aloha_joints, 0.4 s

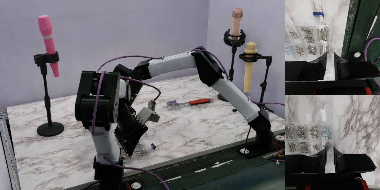R joints 49 139 122 -46 -26 -36, 322 144 41, -6 58 -81, 100 4 -4, 20. L joints -32 63 37 -51 21 54, 134 181 46, -1 -41 -91, -100 -2 1, 22. Camera -772 567 671, 83 -40 -39, -43 -90 0
[-0.565, 1.095, 0.648, -0.897, 0.373, 0.945, 0.26, 0.853, 2.430, 2.121, -0.801, -0.450, -0.634, 0.24]

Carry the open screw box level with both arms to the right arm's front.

[-0.560, 1.121, 0.602, -0.810, 0.398, 0.946, 0.25, 0.847, 2.421, 2.050, -0.731, -0.413, -0.635, 0.23]
